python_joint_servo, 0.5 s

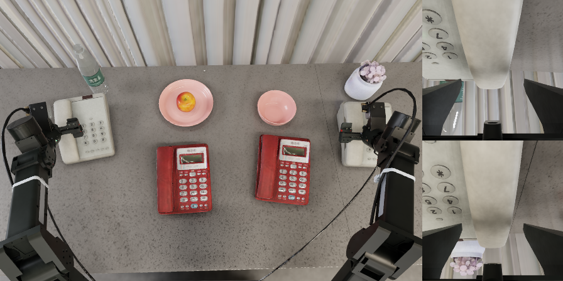R joints -24 130 115 -35 -17 -18, 560 -443 81, 66 2 -75, -1 100 1, 84. L joints 25 121 94 -14 10 8, 528 488 92, 75 20 -63, -26 97 0, 84. Camera 152 5 892, 39 1 -92, 4 -100 1
right.servo_j([-0.426, 2.273, 2.002, -0.610, -0.304, -0.318])
right.gripper.move(0.084)
left.servo_j([0.443, 2.104, 1.637, -0.248, 0.169, 0.135])
left.gripper.move(0.084)

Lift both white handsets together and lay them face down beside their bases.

right.servo_j([-0.425, 2.285, 1.963, -0.556, -0.303, -0.317])
left.servo_j([0.443, 2.117, 1.593, -0.188, 0.162, 0.129])
